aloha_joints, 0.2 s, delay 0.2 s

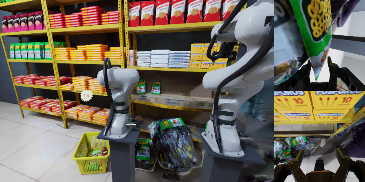R joints -4 -62 -7 -160 -2 125 -4, 348 -365 935, 47 0 -88, -3 -100 -2, 91. L joints 26 93 -3 -116 -79 136 123, 125 190 204, -10 -84 -53, -3 -53 85, 49. Camera -731 19 1032, 93 22 -29, 23 -97 -1
[0.447, 1.616, -0.055, -2.022, -1.384, 2.373, 2.143, 0.54, -0.076, -1.084, -0.119, -2.788, -0.043, 2.189, -0.069, 1.00]

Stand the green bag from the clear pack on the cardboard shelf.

[0.448, 1.614, -0.033, -2.011, -1.326, 2.300, 2.082, 0.47, -0.076, -1.084, -0.119, -2.788, -0.043, 2.189, -0.069, 1.00]
